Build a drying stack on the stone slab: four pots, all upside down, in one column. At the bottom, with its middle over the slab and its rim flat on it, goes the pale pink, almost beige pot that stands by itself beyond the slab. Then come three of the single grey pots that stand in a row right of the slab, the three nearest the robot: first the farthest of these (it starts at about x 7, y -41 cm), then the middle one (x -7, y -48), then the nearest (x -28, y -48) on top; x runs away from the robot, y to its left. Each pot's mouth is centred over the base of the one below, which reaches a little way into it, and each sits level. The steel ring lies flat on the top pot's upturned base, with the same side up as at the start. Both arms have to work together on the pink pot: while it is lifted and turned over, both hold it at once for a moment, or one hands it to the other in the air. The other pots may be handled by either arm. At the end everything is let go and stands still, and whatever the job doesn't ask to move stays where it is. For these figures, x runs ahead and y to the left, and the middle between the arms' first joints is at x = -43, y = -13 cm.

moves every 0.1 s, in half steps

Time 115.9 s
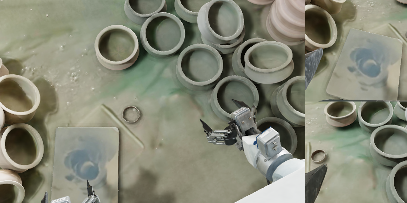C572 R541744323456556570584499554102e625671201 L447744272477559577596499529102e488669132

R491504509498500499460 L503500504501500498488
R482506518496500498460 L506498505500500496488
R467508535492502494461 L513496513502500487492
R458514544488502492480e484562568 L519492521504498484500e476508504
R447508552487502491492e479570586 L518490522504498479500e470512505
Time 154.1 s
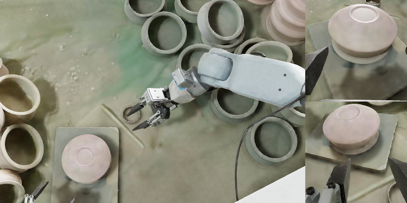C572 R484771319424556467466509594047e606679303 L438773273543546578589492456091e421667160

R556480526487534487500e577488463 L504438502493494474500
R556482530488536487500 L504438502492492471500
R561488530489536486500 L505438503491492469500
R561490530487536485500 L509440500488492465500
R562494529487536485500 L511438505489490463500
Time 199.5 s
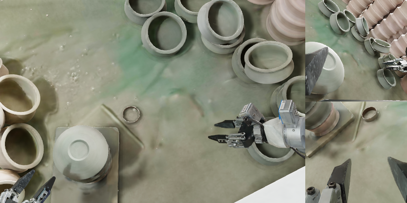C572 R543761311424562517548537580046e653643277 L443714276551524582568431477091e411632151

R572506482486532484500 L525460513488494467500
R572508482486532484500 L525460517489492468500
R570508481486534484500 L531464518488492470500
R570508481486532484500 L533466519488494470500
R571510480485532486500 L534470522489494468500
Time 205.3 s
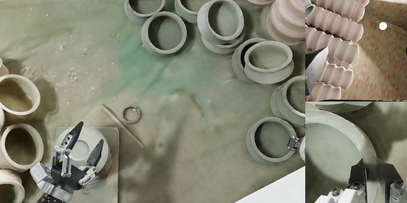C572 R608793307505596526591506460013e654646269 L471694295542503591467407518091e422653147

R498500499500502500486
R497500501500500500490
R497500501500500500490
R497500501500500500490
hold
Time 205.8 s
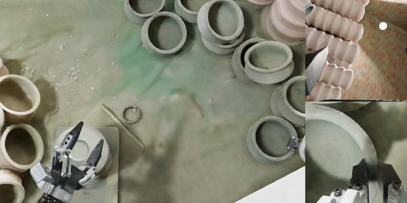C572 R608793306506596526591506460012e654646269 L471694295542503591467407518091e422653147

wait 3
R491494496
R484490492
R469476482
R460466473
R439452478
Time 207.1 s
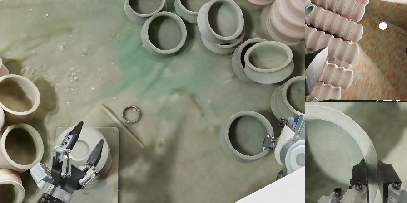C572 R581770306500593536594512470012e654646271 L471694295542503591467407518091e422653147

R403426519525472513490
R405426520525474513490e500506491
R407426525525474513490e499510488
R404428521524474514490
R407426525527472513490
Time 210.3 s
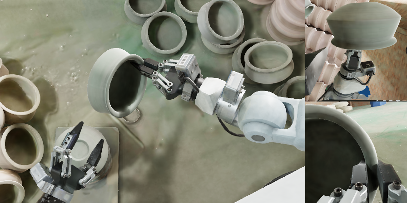C572 R488696335412512546548514587012e641665279 L471694295542503591467407518091e422654147

hold
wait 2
R500502500 L505498507
R499504497 L509498513
L519496530498500499500
L526494542
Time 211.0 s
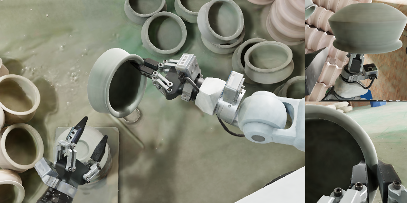C572 R488696335412512546548514587012e641665279 L474695299542505591467408520091e424658149

L532488547500498500500
L531490549498496499500
R499502497 L530488542
R498500495500498500490 L523488534
R496500491 L513492522
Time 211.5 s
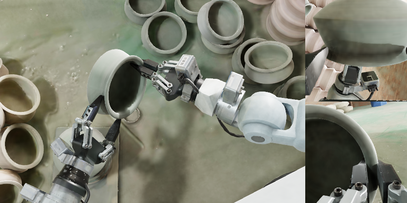C572 R488696335412512546547514587012e641666279 L480694309541505591466408521091e429670154

R495500488498496499490 L505494512
R494500486 L501496507
R490498479 L499494506
R488496474499494502490 L499492506
R487498469496492503490 L499492506
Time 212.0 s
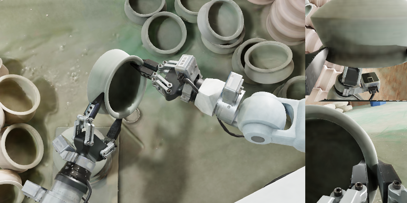C572 R488696335412512546548513587012e641665280 L481694310541506591466408521092e429671155

R483498458496488503514 L501490507
R481496448496484503511 L501490507e510510503
R480496443499476502518 L501488507e511510501
R480496441499470502510 L499488506
R483498440501462503515 L499488506
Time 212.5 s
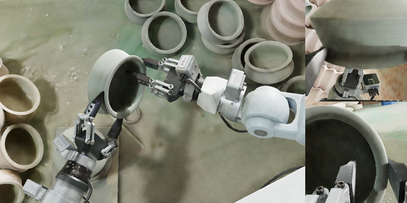C572 R487696332407511536537513592038e642663282 L481694311541507591466408522094e430672156

R488498440502454501509 L499488506
R491498442503452499515 L499486506
R494498441504450502509 L497486505
R496498442504450502515 L497486505
R499500444504452502508 L499484506
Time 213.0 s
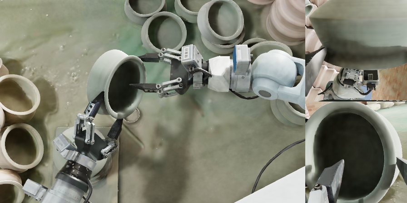C572 R487696328401511506507508599064e641659288 L481694311541507591466408522095e430673156

R501500445502452501514 L499486506
R502502447502452501509 L499486506504498500500
R505502446502452501515e461532525 L499486506
R505504449502452501509e455534527 L498486504
R504506448502452501515 L496486503
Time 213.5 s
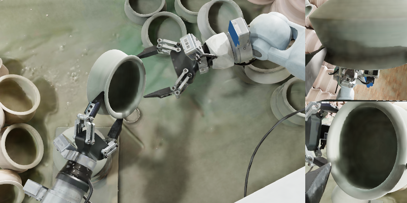C572 R490696323406512468468503595095e632663296 L481694311540506591466408521095e430673155

R503508450502454501508 L493488501
R498510450502460501500 L488492496505500503500
R495512453500464500500 L483494494507502504500
R488514449498472499500 L479498489511502510500
R480516445499478497500 L475500487513502515500
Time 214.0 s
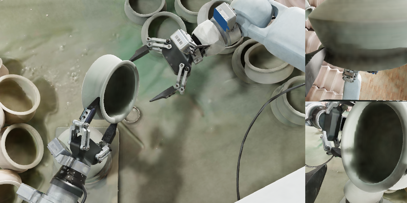C572 R489698320416514448447499585102e621668303 L478696308542505591472406518095e429670154

R477520439499484497500 L471506483517506520500
R472520435497488496500 L467506481521506526500
R467524432497490496500 L459510479521506529500
R466522429497490496500 L460508478521508530500
R466524429497492496500e486510502 L457510478522508531500
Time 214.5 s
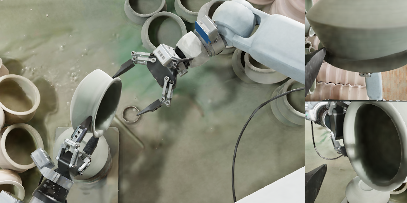C572 R481703313418518446445499584102e617671304 L471702301549503587498400504096e425664153

R466526429497492496500e484510501 L457508478522508531500
R466528429498490495500 L457510478521506533500
R468528430498492495500 L458508481521506533500
R470530431498492495500 L462510483522508531500
R471534434498492495500 L461512485521508533500
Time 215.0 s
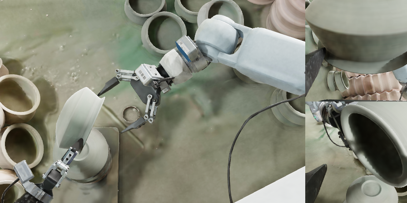C572 R472709304418522446445499583102e613674304 L461711293555505583528405487096e421660153

R471540436498492495500 L462516487521508533500
R474542436497492496500 L468518488521508533500
R479548440496492496500 L470522492521506535500
R482552442496492494500 L473524495521506535500
R487556446498494495500 L479524501521508535500e507520508
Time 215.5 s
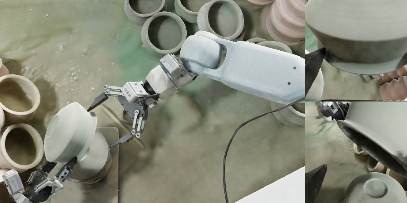C572 R466719298420525446444499583102e607678303 L454723288559514580556422472096e420660155

R489558450498494495500e479528480 L485526504519508534500e509522509
R496558455496494494500 L488522510520506532500
R497554461496494496500 L493518514521506533500
R500554464498494495500 L500516518521506533500
R501556462498494495500 L503518517519506534500
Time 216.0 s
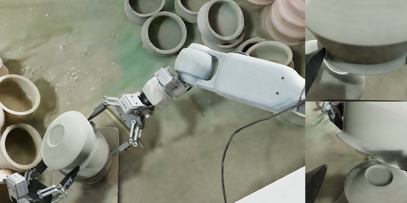C572 R464732296420529447444499583102e603682301 L450735287557524579576449460096e421664157

R500548464498494495500 L506512519519506534500
R500544464498494495500 L507510517519504534500
R497538465497494496500 L509506518519504534500
R497534465497494496500 L512502517518504531500
R497522465496494498500 L514488516513504518500
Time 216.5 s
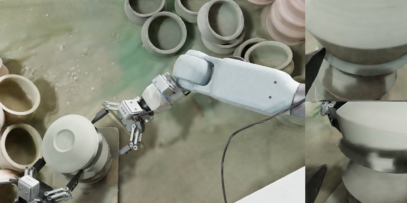C572 R464741296421533448444500583102e600684300 L448744288550534580587480454096e422664157

R497518465496494498500 L516484517513504515500
R497518465497494496500 L516486517515504519500
R496518464498494499500 L517486515514504516500
R495514466498494499500 L517486515513502513500
R495514466496494498500 L519486516512502513500
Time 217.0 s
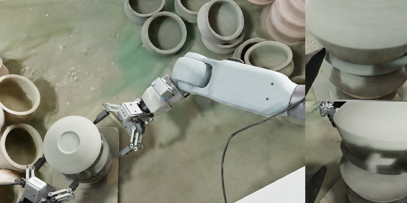C572 R464746297422535448445500583102e599684300 L447747288545538581588498453096e422664156

R496510464496494498500 L520484514511502510500
R495508466497494501500 L520480514511504505500
R493506465497494501500 L519482516510504503500
R493504465496494500500 L520480514509502500500
R493500465496494500500 L520476514508502497500
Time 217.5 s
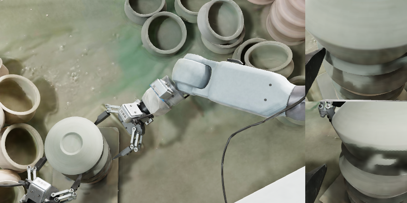C572 R464748297422536448445500583102e598685300 L447749288542539582588504453096e423665156

R494498463496494500500 L520474514506504496500
R494498463496494500500 L520474514506504496500
R494496463496494503500 L520474514508504497500
R494496463496494503500 L520474514508504497500
R494496463495494502500 L520474514506504496500
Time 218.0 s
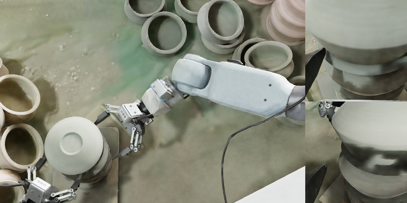C572 R464748297422536448445500583102e598685300 L447749289542539582588504453096e423665156

R496496464496492500500 L520474514506504496500
R496496464496492500500 L520474514506504496500
R494496463497494501500 L520474514508502497500
R494496463496494503500 L520474514507502499500
R494496463495494502500 L520474514505504498500
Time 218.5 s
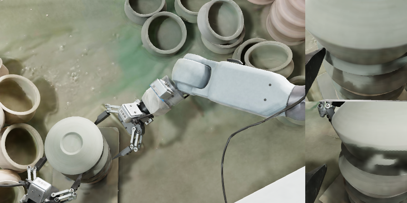C572 R464748297422536448445500583102e598685300 L447749289542539582588504453096e423665155

R494496463495494502500 L520474514506504496500
R494496463496494500500 L518474513508504497500e507508499
R494496463497494501500 L518474513508504497500
R494496463496492503500 L518474513506502496500
R494494463496492503500 L521474513506502496500
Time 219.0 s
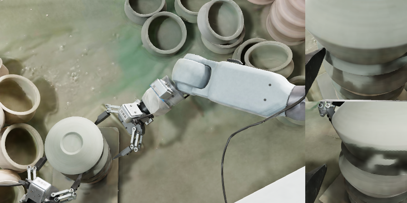C572 R465748297422536448444500583102e598685300 L447749288542539582588504453096e424666155

R494496463496494500500 L520474514506504496500
R493494465496494500500 L519474516508504497500
R493494465496494503500 L519472516508504497500
R493494465496494503500 L520472514508502497500
R493494465496494503500 L520472514508502497500
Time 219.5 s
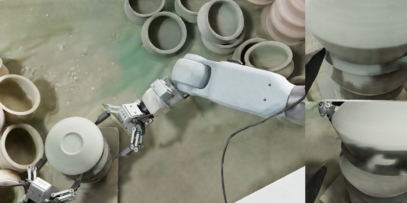C572 R465748297422536448444500583102e598685300 L447749288542539582588504453096e424666155

R493494465496494503500 L520472514508504497500
R493494465496494503500 L519474516508504497500
R493494465496494500500 L519474516508504497500
R494494463496494500500 L520474514506504496500
R494494463496494503500 L518472513506504496500
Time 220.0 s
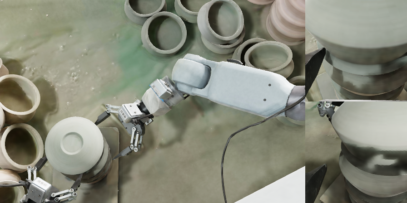C572 R464748297422536448445500583102e598685300 L447749288542539582588504453096e424666155

R494494463496494503500 L518472513508504497500
R494494463496494503500 L520474514507504499500
R494494463496494503500 L520474514507502499500
R493494465496494503500 L520472514506502496500
R496494464496492500500 L520474514506504496500
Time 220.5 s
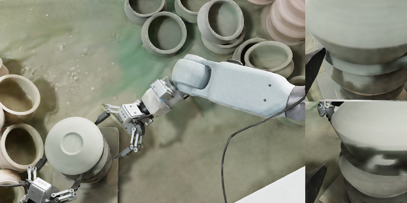C572 R464748297422536448445500583102e598685300 L447749288542539582588504453096e424666155

R496494464496492500500 L520474514508504497500
R493494465496494503500 L519472516508504497500
R493494465496494503500 L519474516506504496500
R494494463496494503500 L520474514506504496500
R494494463495494502500 L520474514508504497500
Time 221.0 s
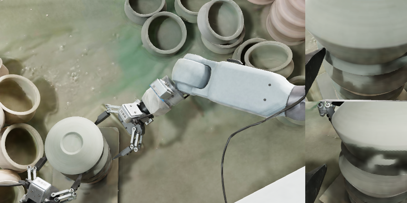C572 R464748297422536448445500583102e598685300 L447749289542539582588504453096e424666155

R494494463495494502500 L520474514508504497500
R494494463497494501500 L520474514506504496500
R494496463497494501500 L520474514506502496500
R494494463495494502500 L520474514508502497500
R496494464495492502500 L521474513508504497500
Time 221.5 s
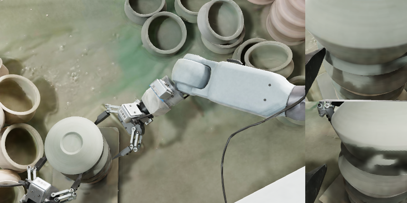C572 R464748297422536448445500583102e598685300 L447749289542539582588504453096e424666155

R496494464496492503500 L520474514506504496500
R494494463497494501500 L518474513506504496500
R494494463497494501500 L518474513507504499500
R494494463496494503500 L520474514507504499500
R494494463495494502500 L520474514508504497500
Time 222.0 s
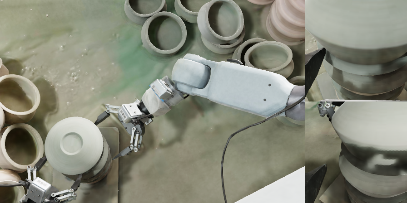C572 R464748297422536448444500583102e598685300 L447749288542539582588504452096e424666155

R496494464495494502500 L520472514506502496500
R496494464495494502500 L520472514506502496500
R496500464496494503500 L520478514508504497500
R496506464496494503500 L520484514508504497500
R494512463496494500500 L520490514506504496500
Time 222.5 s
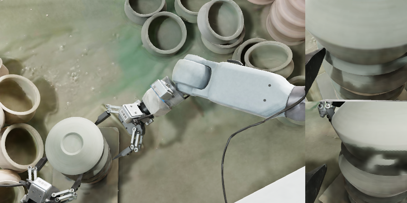C572 R464749297422536448445500583102e598685300 L447750289542539582588504453096e424667156

R494514463496494500500 L518492513506504496500
R494514463496492500500 L518490513508504497500
R496514464496492500500 L520490514508502497500
R496510464497494501500 L520488514505502498500
R495508466497494501500 L519484516506504496500
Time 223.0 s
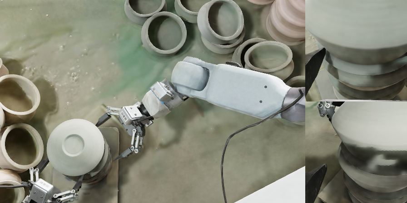C572 R465753297423536448444500583102e596686299 L447754288542539582588504453096e425669156

R495502475497496501500 L512486513505502498500
R496496485 L506490505503500499500
R498492495499498502500 L502492501
R501492503 L496494494500500500500
R520488523 L487492478
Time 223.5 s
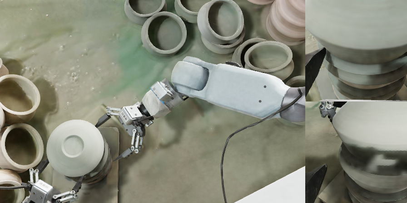C572 R465752296423534446443500582101e596686300 L447754287542539582588503453094e425667156

R538488544 L479488465
R548492560 L476484459
R548492556 L476484454
R545490554502504496500 L479472461
R545492554500506496500 L483460467
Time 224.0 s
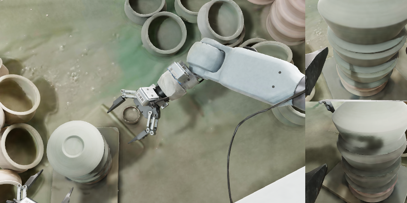C572 R475748308422535447444499583101e601682302 L440749277542539582588503453091e421657151

R546504552500508496482 L488448476
R544518551501510494482 L490446479e485446481
R544536547500514491488 L495444484e487446485
R540548540501518489500e521506481 L496442485
R538558532502522487500e524508474 L495442488
